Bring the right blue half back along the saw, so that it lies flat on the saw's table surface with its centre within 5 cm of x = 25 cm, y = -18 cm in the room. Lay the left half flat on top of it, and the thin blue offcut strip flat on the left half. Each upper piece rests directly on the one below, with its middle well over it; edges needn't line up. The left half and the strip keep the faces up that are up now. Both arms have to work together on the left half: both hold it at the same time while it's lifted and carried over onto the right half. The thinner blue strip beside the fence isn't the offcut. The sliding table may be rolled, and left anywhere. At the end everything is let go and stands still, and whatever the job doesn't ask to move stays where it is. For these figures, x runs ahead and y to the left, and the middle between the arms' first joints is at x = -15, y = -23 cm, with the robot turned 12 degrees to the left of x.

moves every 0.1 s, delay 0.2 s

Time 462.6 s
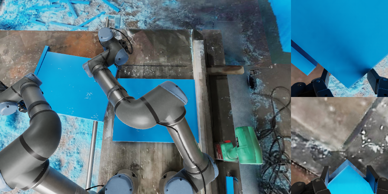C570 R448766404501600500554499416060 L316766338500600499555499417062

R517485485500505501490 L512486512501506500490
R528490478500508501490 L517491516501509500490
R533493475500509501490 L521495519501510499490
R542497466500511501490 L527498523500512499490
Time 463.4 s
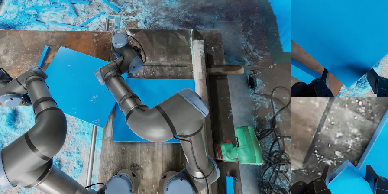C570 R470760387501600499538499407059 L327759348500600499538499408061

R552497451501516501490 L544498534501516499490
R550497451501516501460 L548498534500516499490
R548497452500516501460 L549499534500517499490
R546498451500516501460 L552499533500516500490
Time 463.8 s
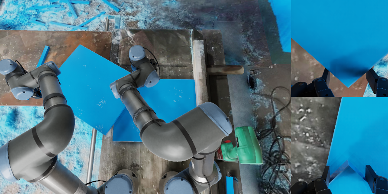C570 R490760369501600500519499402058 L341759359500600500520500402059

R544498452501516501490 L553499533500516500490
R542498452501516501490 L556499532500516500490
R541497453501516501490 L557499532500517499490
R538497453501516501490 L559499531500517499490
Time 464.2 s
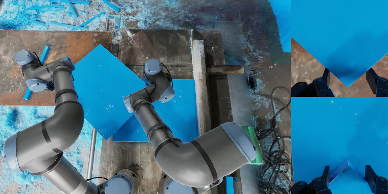C570 R507760351501600499498499400057 L359759370500600500500500400058

R537497453501516501490 L561499532500516499490
R534498454501516500460 L564499531500516500490
R533498455501516500460 L566500530500516500490
R531498456501516500460 L567499528500517500490
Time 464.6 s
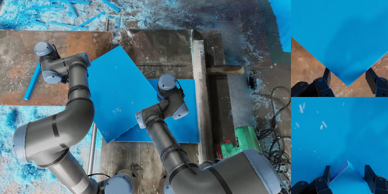C570 R519760335500600499481499402055 L377759379500600499482499402057

R530498456501516501490 L569500527500516499490
R528498457500516501490 L571499527500516499490
R526498457500516501490 L573500526500516499490
R524499459501516501460 L575500525500517500490
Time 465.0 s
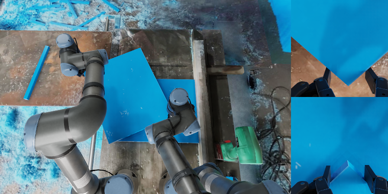C570 R532760316501600500459500409054 L404759391500600500460500408056

R522500460501516501460 L577502523500517500490
R520501464501515500460 L575503521500516500490
R517501467501514500490 L572504519499515499490
R514502473501512500490 L563505516499512499490
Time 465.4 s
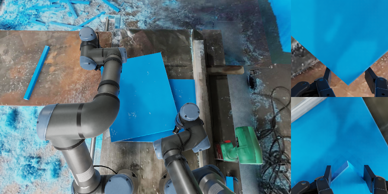C570 R541760300500600499442500418053 L430759399499600500443500418055

R512503477501511501490 L557507513499511499490
R509504483500509501490 L545508509500508500490
R507505487501508501490 L538508507500508500490
R504506493501505500490 L525509504500505500490
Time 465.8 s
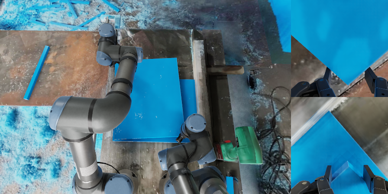C570 R547761289501600499431500428051 L452761405500600500431500428055

R502506496501503500490 L517510502499504500490
R500505500 L508509500
R499505502 L504508499
R499503503501500501517 L501506500500500499515
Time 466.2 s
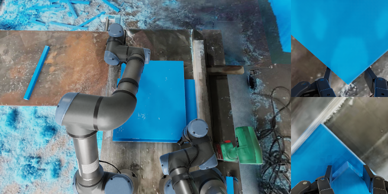C570 R548764285501600499426500432050 L461763407500600500427500432054

R500502502501500501517 L501506500500500499515
R500500501501500501517 L500504500499500499515
R502501499500500500511 L498503501499500501508
R502501499 L498503501
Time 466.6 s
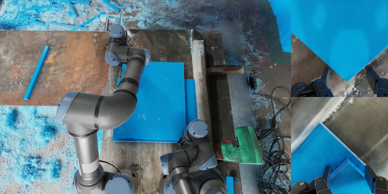C570 R548765286500600500426500433062 L461765407500600500426501432065

R501501499 L498503500
L499502500
hold
hold
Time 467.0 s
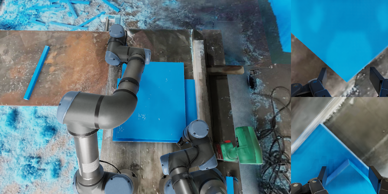C570 R548765285500600500426500432067 L461765407500600500426500432069

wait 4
R501490500 L500487500
R501479500 L500474500
R500462501 L490461500501496499500
R499455501 L480458499501492499500
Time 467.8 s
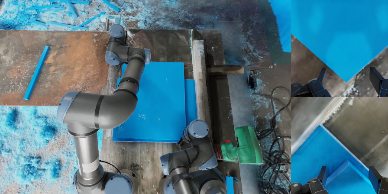C570 R549764285500600499426499433067 L461764407500600499426499432069

R504453501 L456473496501481498500
R510456500 L441487494501474497500
R522463500 L427501493501468497500
R530467500 L426501493501468497500
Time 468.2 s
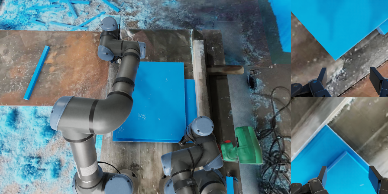C570 R549749285500600499426499433067 L451753406501600500437501423069

R532475500 L425503493501467497500
R528480500 L425504493502467497500
R516490500 L425504493501467497500
R507495500 L425504493501467497500
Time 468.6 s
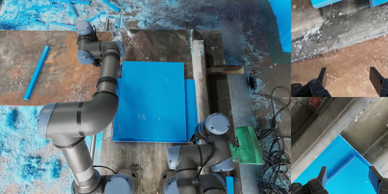C570 R559738285500600500426500433067 L424753404504600502473503404069

L425504493501467496500
L425505493501467497500
L424504493501467497500
L425504493501467497500
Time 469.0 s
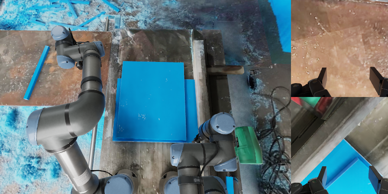C570 R562736284500600499426499433067 L397755402506600506514505401069

L425504492501468496500
L425505493501468497500
L424505493501468497495
L425505493501467497495
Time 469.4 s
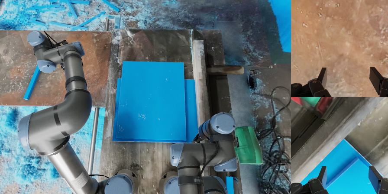C570 R562736285500600500426500433067 L370757400507599510553505415069

L424504492501467497495
L425505492501467497500
L426505492501468497500
L428505493501469497500
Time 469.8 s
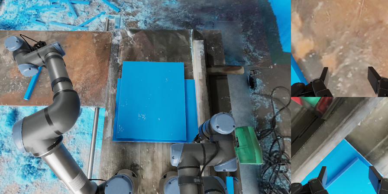C570 R562736285500600500426500433067 L346758398506599513579503439063

L443504495501475497500
L457503496501481498500
L480502497500491499500
L492501499500496499500
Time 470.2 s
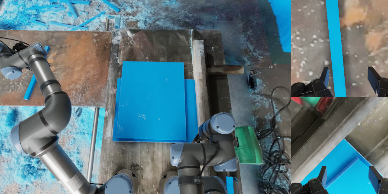C570 R562736285500600500426500433067 L319760396503599516597501476063

hold
hold
hold
hold
